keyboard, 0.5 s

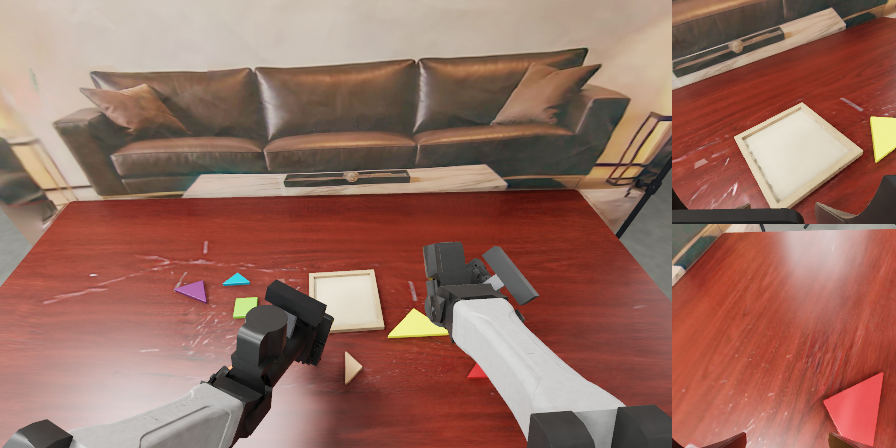R 247 597 388, 66 60 46, 41 22 -88, 71. L -58 614 378, 39 36 85, 88 12 -46, 56. Camera 702, -1 68 73, 100 1 0

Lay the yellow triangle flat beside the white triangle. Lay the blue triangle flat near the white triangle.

R> a38 r3 w23 k6 q2 j11 x1 L> a59 r2 w41 i1 e6 j1 x1
